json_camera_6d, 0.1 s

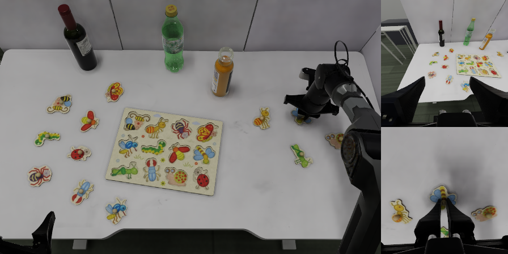R 334 -35 940, 1 37 93, 96 25 -11, 11. L -314 169 591, 2 -53 85, 100 6 1, 99. Camera 847, 1 -43 -90
{"right": {"position": [0.334, -0.035, 0.940], "rotation": [0.274, -0.893, 0.356, 0.962, 0.251, -0.111], "gripper": 0.011}, "left": {"position": [-0.314, 0.169, 0.591], "rotation": [0.051, -0.849, -0.526, 0.998, 0.057, 0.006], "gripper": 0.099}}

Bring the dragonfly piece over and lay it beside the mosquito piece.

{"right": {"position": [0.333, -0.042, 0.922], "rotation": [0.272, -0.891, 0.363, 0.962, 0.249, -0.111], "gripper": 0.000}, "left": {"position": [-0.314, 0.169, 0.591], "rotation": [0.051, -0.849, -0.526, 0.998, 0.057, 0.006], "gripper": 0.099}}
